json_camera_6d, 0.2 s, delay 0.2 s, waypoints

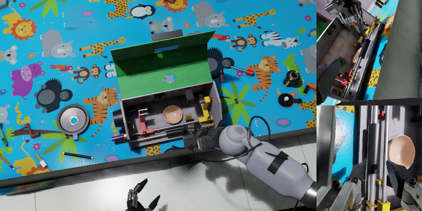R 101 104 1349, -44 -5 90, -21 -96 -16, 31. L -16 299 1277, 61 -69 39, 43 70 56, 99. Camera 1605, 0 -36 -93
{"right": {"position": [0.101, 0.104, 1.349], "rotation": [-0.872, 0.260, -0.415, -0.212, -0.964, -0.159], "gripper": 0.031}, "left": {"position": [-0.016, 0.299, 1.277], "rotation": [0.660, 0.178, -0.730, 0.435, 0.702, 0.564], "gripper": 0.099}}

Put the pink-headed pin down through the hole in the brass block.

{"right": {"position": [0.141, 0.112, 1.281], "rotation": [-0.837, 0.450, -0.312, -0.376, -0.887, -0.270], "gripper": 0.038}, "left": {"position": [-0.016, 0.299, 1.277], "rotation": [0.660, 0.178, -0.730, 0.435, 0.702, 0.564], "gripper": 0.100}}
